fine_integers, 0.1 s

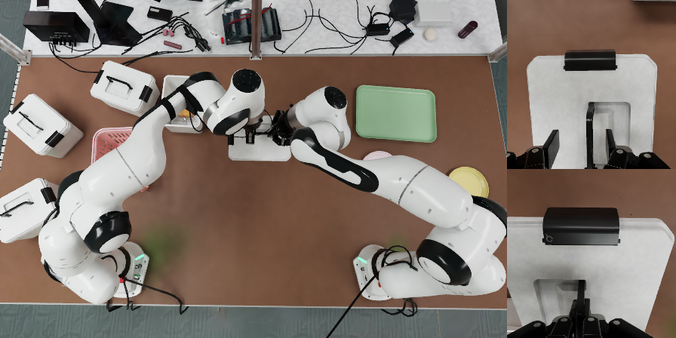R 475 -67 287, -1 41 -91, -100 -3 0, 8. L 469 6 322, -3 -2 -100, 100 -1 -3, 51. Camera 142 -3 1302, 19 0 -98, 1 -100 0
47514,-6654,28714,-20174,19586,4342,786,46925,577,32212,-22288,-21982,530,5081

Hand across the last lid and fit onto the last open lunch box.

47986,-6105,28703,-20112,19754,4299,8,47789,-280,29595,-21978,-22407,48,5045
